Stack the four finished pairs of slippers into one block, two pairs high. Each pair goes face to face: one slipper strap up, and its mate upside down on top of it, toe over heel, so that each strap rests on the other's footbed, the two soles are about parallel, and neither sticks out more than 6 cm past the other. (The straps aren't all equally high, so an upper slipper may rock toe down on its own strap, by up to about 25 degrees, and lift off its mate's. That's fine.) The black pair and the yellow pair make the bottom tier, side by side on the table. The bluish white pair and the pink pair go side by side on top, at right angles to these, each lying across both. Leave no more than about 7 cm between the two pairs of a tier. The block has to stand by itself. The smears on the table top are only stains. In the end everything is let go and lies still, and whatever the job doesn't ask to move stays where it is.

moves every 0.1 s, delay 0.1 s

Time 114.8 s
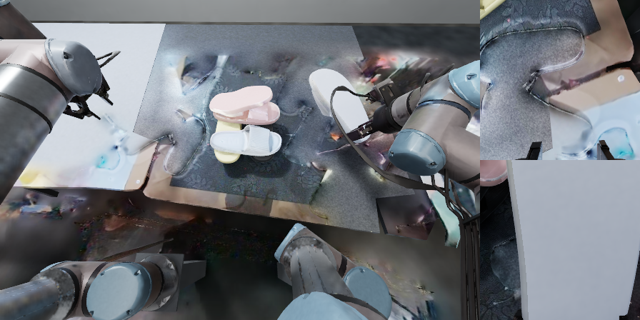C565 R591633337495594534587488547073 L398619346499599514451512414050

R493490501500496500490
R496495501
R498497501
R499498501
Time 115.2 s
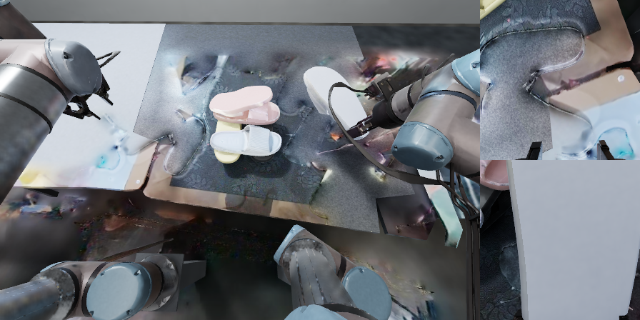C565 R589630337494594533585488551073 L398619346499599514451512414050

R499498501
R499498501
R500498500
hold
R494499503499497499490
R477499509498489498490
R451499518496476497490
R421500524495463495490
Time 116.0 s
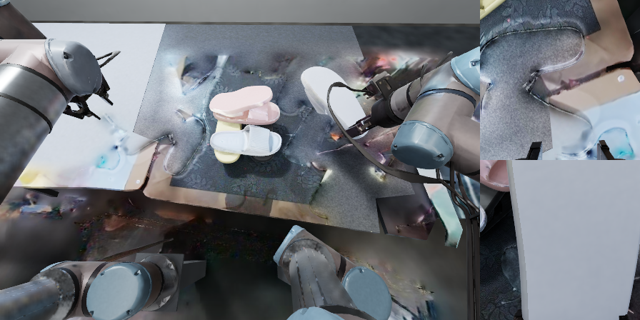C565 R587630338493594533583487554073 L398619346499599514451512414050

R392502527494450493490
R369504525493441492490
R393503518495453493490
R386505511495451493490
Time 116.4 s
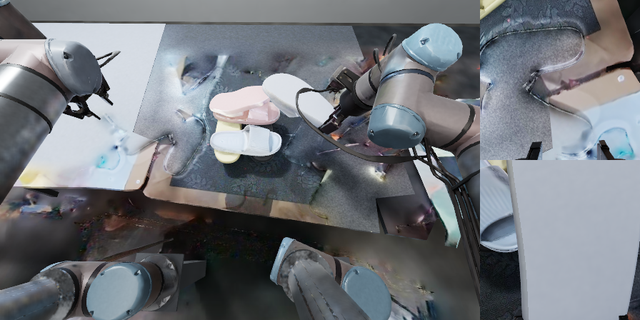C565 R564630344487596524557487581073 L398619346499599514451512414050

R387506503495453493490
R391507498496454493490
R408506495497462494490
R436504495498474496490
